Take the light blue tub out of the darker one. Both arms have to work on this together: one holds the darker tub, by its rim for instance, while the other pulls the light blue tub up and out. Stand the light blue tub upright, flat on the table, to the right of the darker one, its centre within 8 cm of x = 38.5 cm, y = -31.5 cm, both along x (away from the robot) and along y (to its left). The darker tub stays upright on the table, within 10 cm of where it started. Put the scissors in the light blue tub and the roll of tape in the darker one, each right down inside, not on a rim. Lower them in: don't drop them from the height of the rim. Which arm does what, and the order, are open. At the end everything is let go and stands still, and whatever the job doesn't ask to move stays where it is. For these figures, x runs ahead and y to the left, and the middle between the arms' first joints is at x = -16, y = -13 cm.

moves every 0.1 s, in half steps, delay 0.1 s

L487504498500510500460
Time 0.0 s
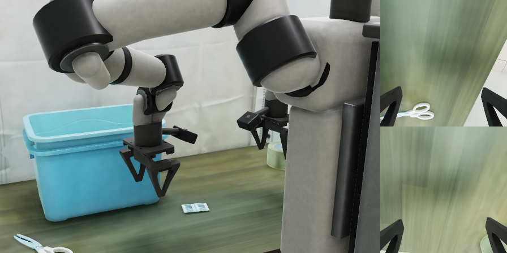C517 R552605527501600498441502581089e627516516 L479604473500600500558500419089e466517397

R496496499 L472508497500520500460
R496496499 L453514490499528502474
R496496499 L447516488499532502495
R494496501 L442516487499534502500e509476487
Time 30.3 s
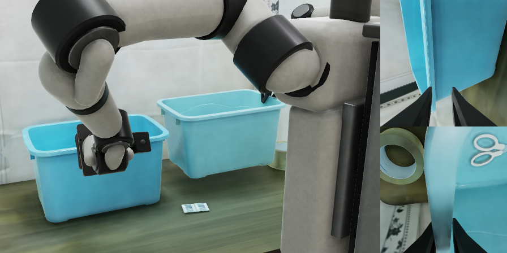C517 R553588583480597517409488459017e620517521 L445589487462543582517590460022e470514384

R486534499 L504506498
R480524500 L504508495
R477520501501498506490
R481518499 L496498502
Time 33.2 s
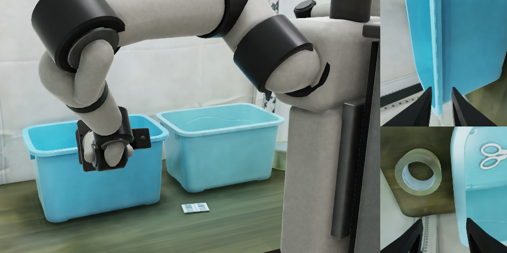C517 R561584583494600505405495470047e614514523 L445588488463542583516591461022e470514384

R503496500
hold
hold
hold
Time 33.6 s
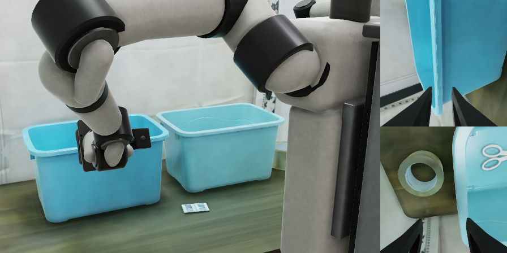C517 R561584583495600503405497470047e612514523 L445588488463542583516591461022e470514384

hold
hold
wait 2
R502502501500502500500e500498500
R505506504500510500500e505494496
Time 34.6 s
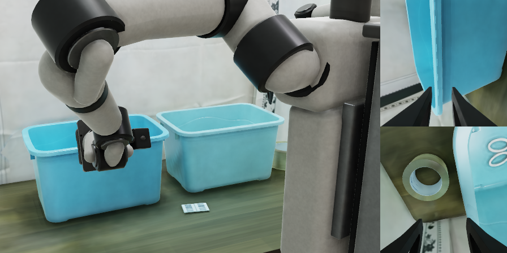C517 R564587584498600505401499486047e614511521 L445588488463542583516591461022e470514384

R551520515507544500500e528476478
R559522514508546499500e528476476
R563520512508544499500e527478477
R558516508508538499500e523482479
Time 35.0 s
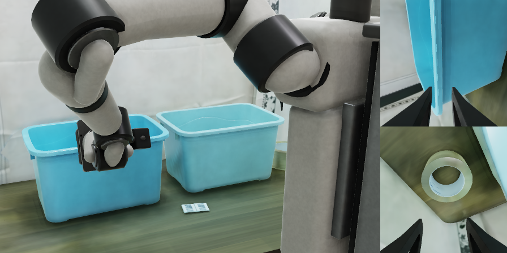C517 R574593586503600509401501517047e619507518 L445588488463542583516591461022e470514384

R548510508507530500500e520486483
R531504505504518501500e513492489
R512498504503508502500e506496495
hold
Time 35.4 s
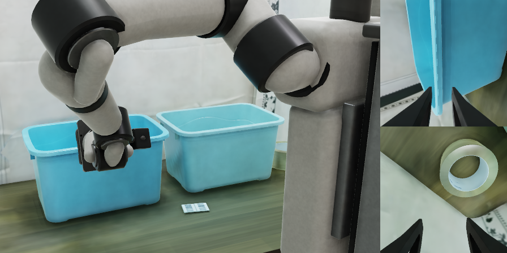C517 R583596587506599511406502534047e621505515 L445588488463542583516591461022e470514384

hold
hold
hold
hold
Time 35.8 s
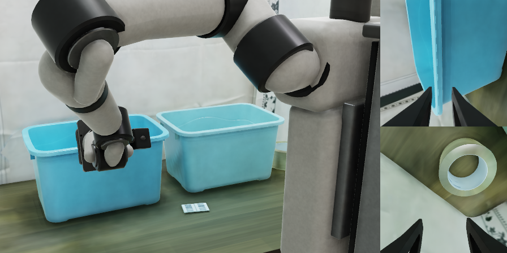C517 R583596587505599512406501534047e622505515 L445588488463542583516591461022e470514384

hold
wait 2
R500516500
R500532500
R501556498
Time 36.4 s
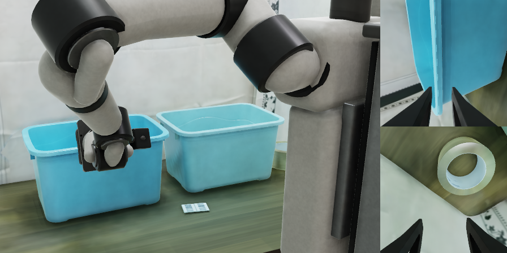C517 R582596588504599513406499535047e622506515 L445588488463542583516591461022e470514384

R502578497
R501564496
R501562496
R500564500
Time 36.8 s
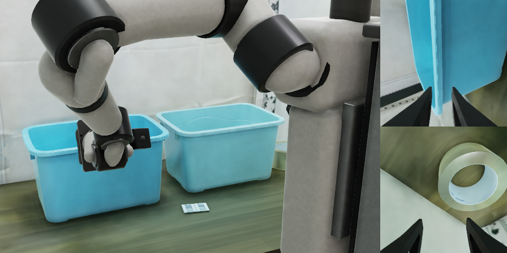C517 R583608587504599512406500535047e620510517 L445588488463542583516591461022e470514384

R502568501
R499550494
R496536499
R495530506
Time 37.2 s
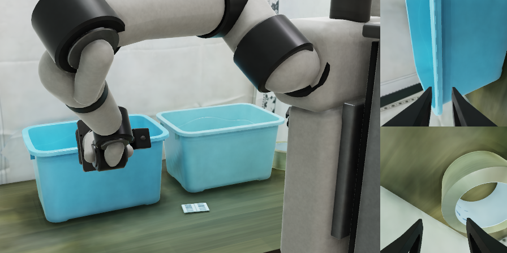C517 R584618586505599511406501535047e618516520 L445588488463542583516591461022e470514384

R495530506
R497534498
R496526499
R498516503
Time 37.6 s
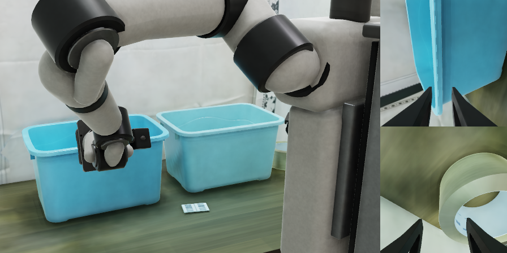C517 R583623587505599512406500535047e616519521 L445588488463542583516591461022e470514384

R498514503
R498514503
R497516500
R497516500
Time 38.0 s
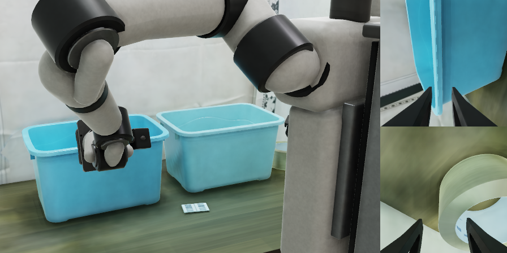C517 R583625587505599512406500535047e615520521 L445588488463542583516591461022e470514384

R498516503
R498512503
R496508502
R497504500
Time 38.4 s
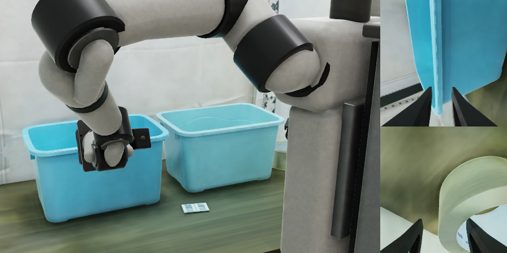C517 R583627587505599512406500535047e615521522 L445588488463542583516591461022e470514384

R496502502
R497502500
R496502502
R497502500
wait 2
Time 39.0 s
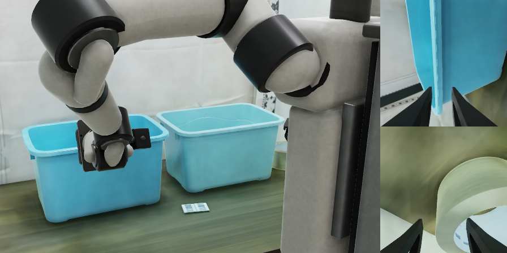C517 R583627587505599512406500535047e614522522 L445588488463542583516591461022e470514384

hold
hold
R500500500501500498460
R500500500501500498460
R500500500500500500467
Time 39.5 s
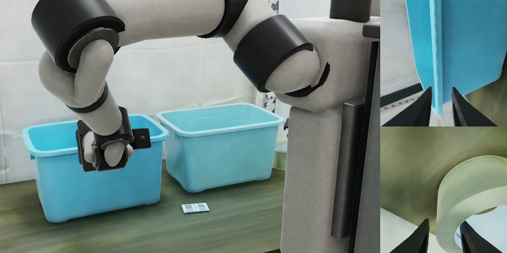C517 R583627588505599513406500535027e614522522 L445588488463542583516591461022e470514384

R500500500500500500480
R501500498500500500480
R498500499500500500480
R500480500
R500460500
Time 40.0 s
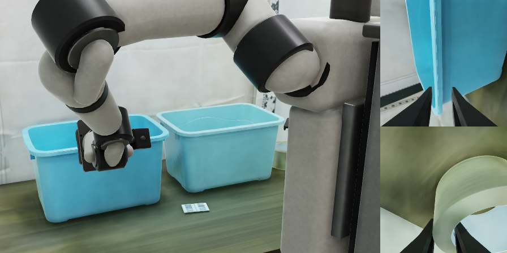C517 R583627588505599513406500535021e615521522 L445588488463542583516591461022e470514384

R499424502
R503390510
R504368515
R503366512
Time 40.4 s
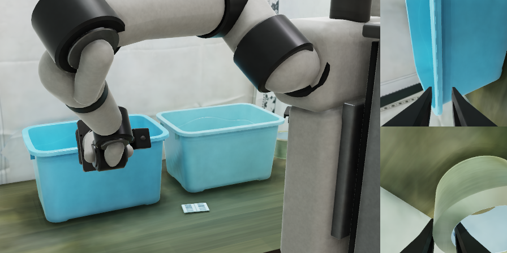C517 R582614586506599511406501534021e618514519 L445588488463542583516591461022e470514384

R504368508
R502370507
R490372503
R477372498
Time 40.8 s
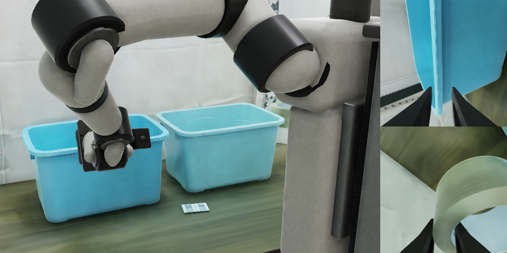C517 R583591586506599511406502535021e622503514 L445588488463542583516591461022e470514384

R451408486502504504490
R438446477500506503490
R432472470499508502490
R454482479
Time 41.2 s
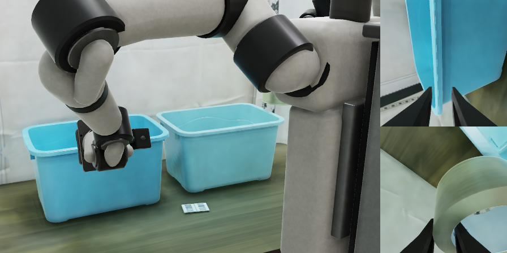C517 R574576583506599511408501539021e623497510 L445588488463542583516591461022e470514384

R450486481500502503490
R444490479499506502490
R430492471499508502490
R440494473
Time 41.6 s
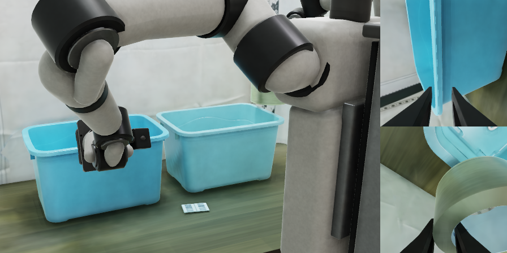C517 R565575579506599510409501542021e621497511 L445588488463542583516591461022e470514384

R446492475498502503490
R443492476499506502490
R432492470499508502490
R441492472
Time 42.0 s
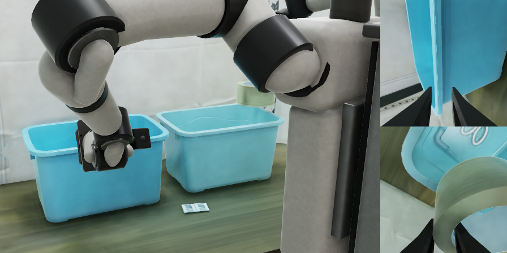C517 R554576574506599509411501546021e617497513 L445588488463542583516591461022e470514384

R444492474499502502490
R443492476499508502490
R430490471500508503490
R441492472
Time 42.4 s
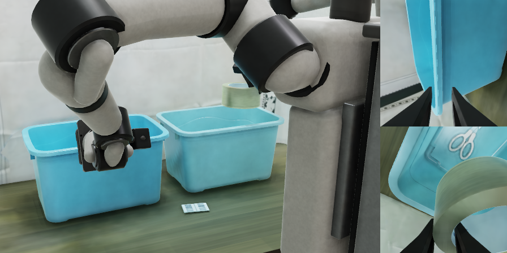C517 R543576569505600508413501550021e612497515 L445588488463542583516591461022e470514384

R444490474499502502490
R441490476499506502490
R430488474500506503490
R425490467499504504490
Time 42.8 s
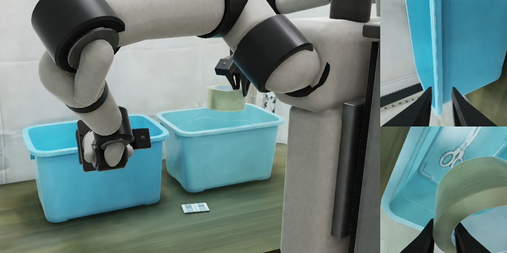C517 R532576564505600507414501552021e606497517 L445588488463542583516591461022e470514384

R429490468498506503490
R438490472498506503490
R436492473499506502490
R436496473497508500490
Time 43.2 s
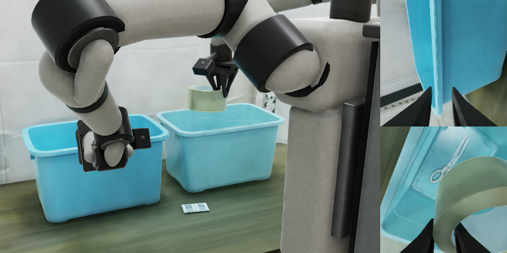C517 R519576558504600506416500555021e597499518 L445588488463542583516591461022e470514384

R443496476
R442496470498504503490
R438496472498508503490
R449494478
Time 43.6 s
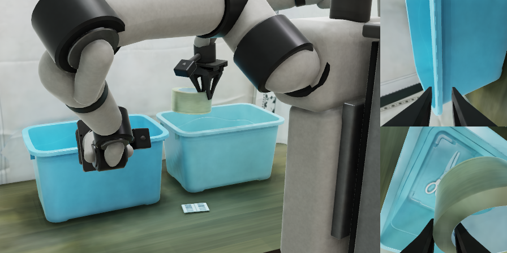C517 R508576553504600505419500558021e589500519 L445588488463542583516591461022e470514384

R444494471497502500490
R440496471497506500490
R448496477499506502490
R445496470498504503490
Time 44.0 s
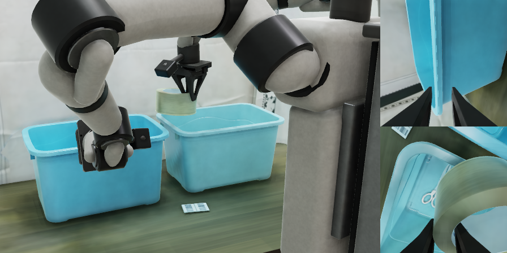C517 R498576548503600504421500561021e580502519 L445588488463542583516591461022e470514384

R440496473496506502490
R450494481499506502490
R447496471499504502490
R438496472499506502490
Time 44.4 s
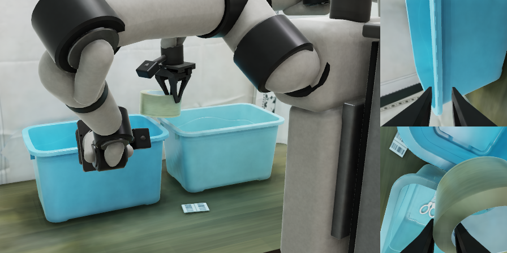C517 R488576544502600502423501564021e571504517 L445588488463542583516591461022e470514384

R449496478
R447496471499504502490
R441496472497506500490e440502466
R447496478e446500468
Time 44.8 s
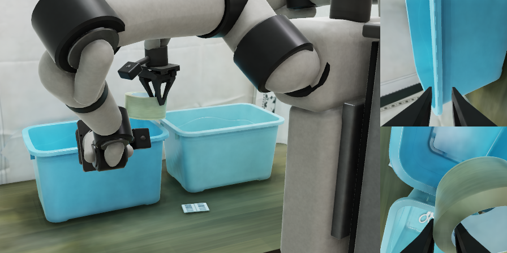C517 R478576539502600501426501567021e561506514 L445588488463542583516591461022e470514384

R453492473499502502490
R458492476
R461494482499504502490
R472498484
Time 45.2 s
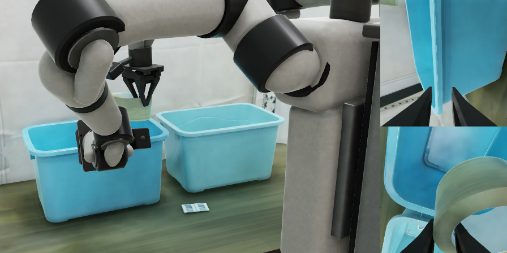C517 R469576535501600500427501568021e552507509 L445588488463542583516591461022e470514384

R477498488
R488496493
R489494495
R488496496500502500490e486492482
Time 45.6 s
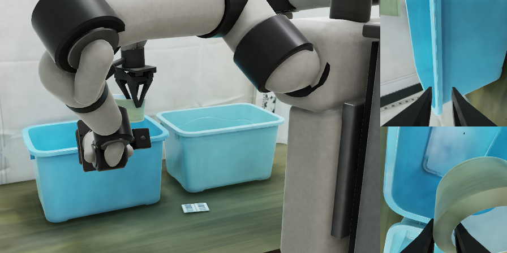C517 R465576533502600500428501569021e548508506 L445588488463542583516591461022e470514384

R485496494e483492480
R484492491
R485494494500500503490
R486494495
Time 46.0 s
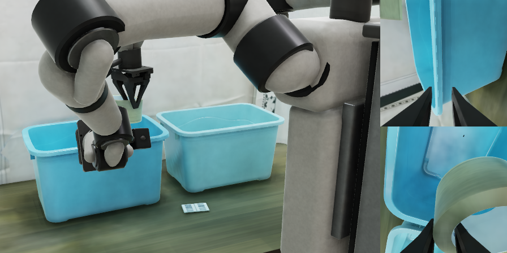C517 R463576532502600499428502570021e546508503 L445588488463542583516591461022e470514384

R488494499
R493496500
R496496499
R497496500
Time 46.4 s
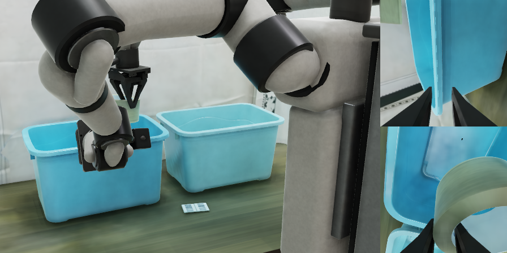C517 R462576532502600499429502570021e545508502 L445588488463542583516591461022e470514384

R497496500
R497496500
R497496500
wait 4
R502518501
R503538502500502503490
R503564502
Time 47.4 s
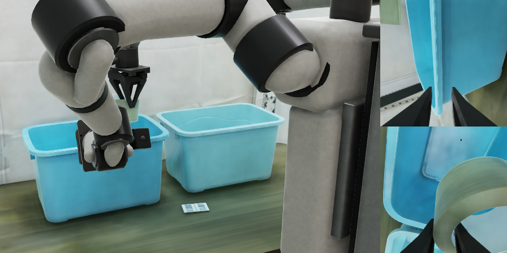C517 R461576532500600500429500570021e544509502 L445588488463542583516591461022e470514384

R506580499
R506578502
R504576501
R500576497
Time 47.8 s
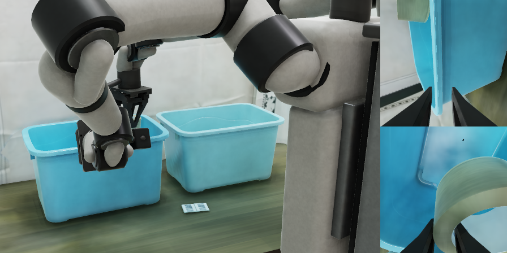C517 R462590532500600499430501571021e544516504 L445588488463542583516591461022e470514384

R499578494
R501580496
R501582496
R501570496
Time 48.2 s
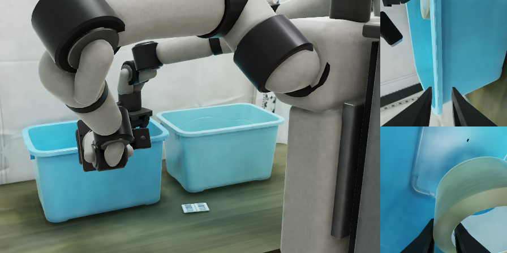C517 R462605533500600500429500571021e542523503 L445588488463542583516591461022e470514384

R499560492
R496548492
R496542492
R496534492
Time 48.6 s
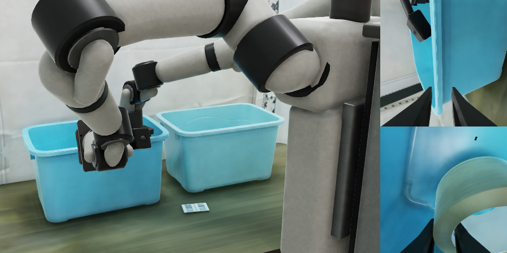C517 R462615533500600500429501571021e539529500 L445588488463542583516591461022e470514384

R498528493
R496518492
R496516495500498500524
R497514498500498500524
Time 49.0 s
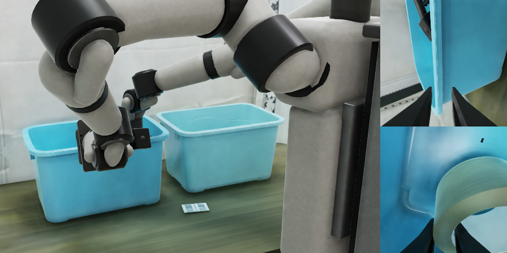C517 R462620532501600499429501571022e537532499 L445588488463542583516591461022e470514384

R498516493500500500521
R501520491
R502522494
R502520497
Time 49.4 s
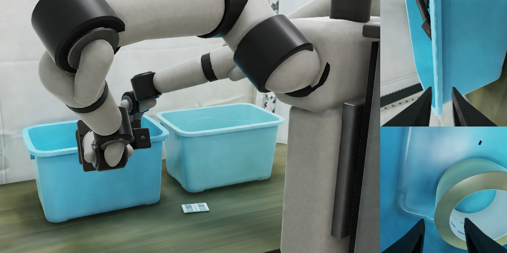C517 R461621533500600501429500570043e536532497 L445588488463542583516591461022e470514384

R504518495
R503514492
R501508496
R501506496
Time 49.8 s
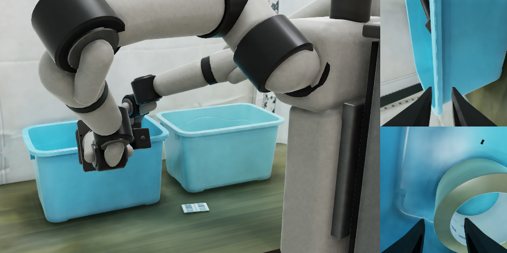C517 R462623533500600501429500570043e536533497 L445588488463542583516591461022e470514384

R501508496e505508506
R501508496e507508508
R504506495
R508504506
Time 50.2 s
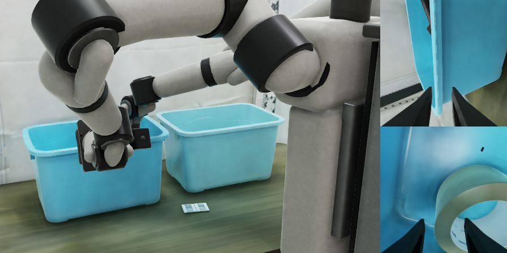C517 R461623531500600500428500570043e536534497 L445588488463542583516591461022e470514384

R505500506
hold
hold
hold
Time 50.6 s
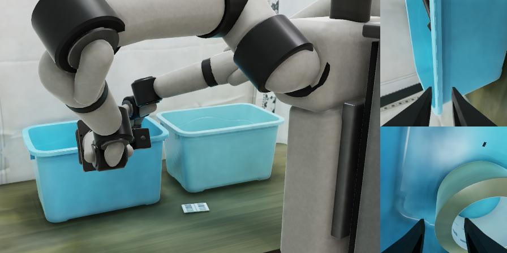C517 R462624532500600500429500570043e536535497 L445588488463542583516591461022e470514384

hold
hold
hold
hold
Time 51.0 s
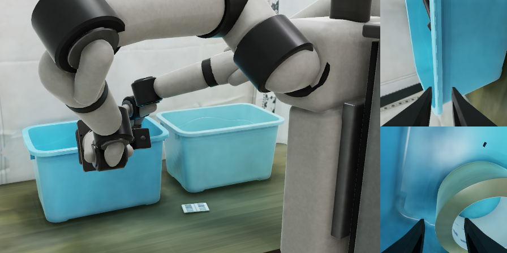C517 R462624532500600500429500570043e537534498 L445588488463542583516591461022e470514384

R500484500
R500468500
R496442505
R497428508
R499420509
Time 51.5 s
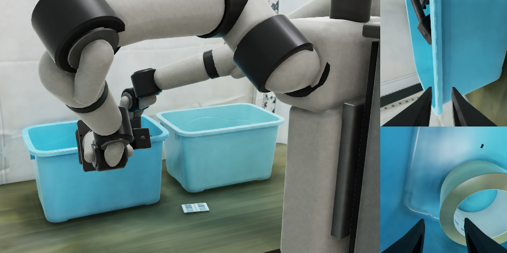C517 R461617531500600499429501570043e539531500 L445588488463542583516591461022e470514384

R502418511
R502412511
R500408510
R500404507
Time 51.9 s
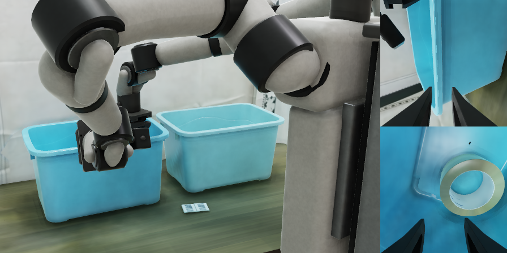C517 R461601531500600499429501570043e542522503 L445588488463542583516591461022e470514384

R499400504
R498406506
R497414508
R498438503
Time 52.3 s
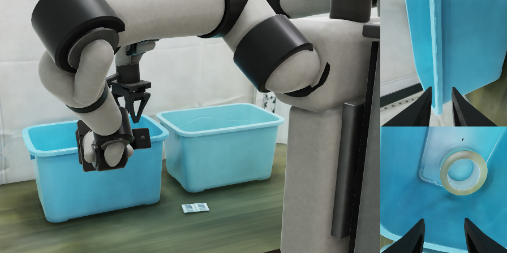C517 R462583532501600500429501570043e544513504 L445588488463542583516591461022e470514384

R499456502
R497476500
R497490500
R497496500
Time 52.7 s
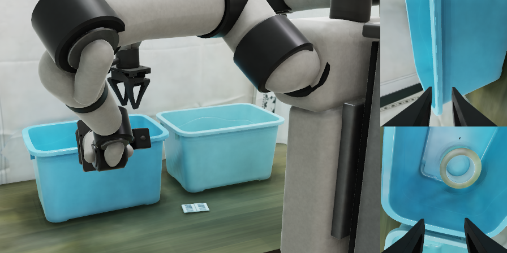C517 R462576532501600500429500570043e545509503 L445588488463542583516591461022e470514384

R498496499
R498496499
hold
hold
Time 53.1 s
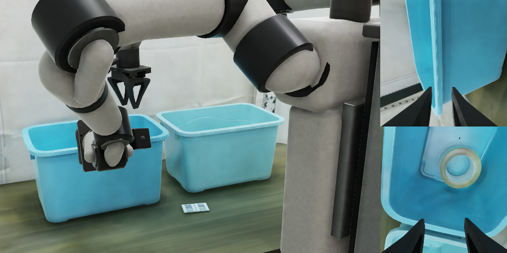C517 R462576532500600500429500570043e545509503 L445588488463542583516591461022e470514384

hold
hold
hold
hold
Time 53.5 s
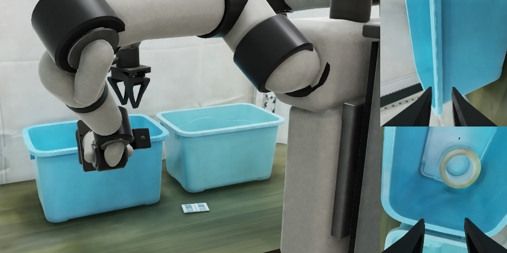C517 R462575532500600500429500570043e545509503 L445588488463542583516591461022e470514384

hold
hold
hold
hold
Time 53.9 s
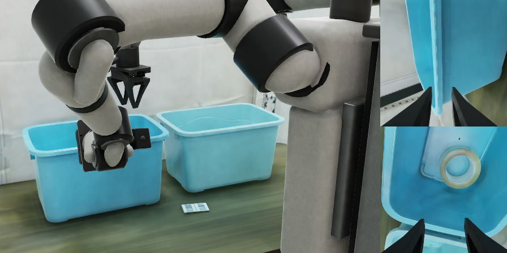C517 R462575532500600500429500570043e545509503 L445588488463542583516591461022e470514384

done
